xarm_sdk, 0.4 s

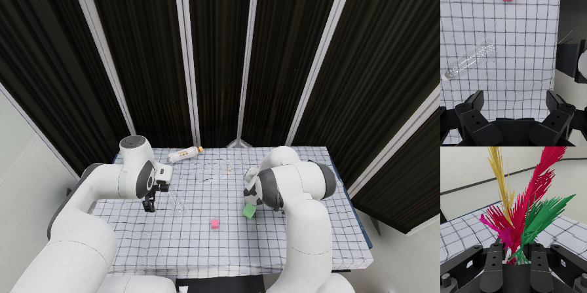R 392 -407 77, -48 -81 -32, -83 55 -14, 20. L 327 257 306, -3 1 -100, -100 -2 3, 85. Camera -79 9 1079, 67 -1 -74, 1 -100 2
right.set_servo_cartesian([391.8, -407.1, 77.1, -156.9, -69.4, -145.2])
right.set_gripper_position(199)
left.set_servo_cartesian([326.9, 257.1, 305.6, 178.4, 0.8, -88.9])
left.set_gripper_position(849)

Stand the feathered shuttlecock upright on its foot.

right.set_servo_cartesian([390.5, -393.7, 64.6, -159.7, -69.4, -144.8])
right.set_gripper_position(198)
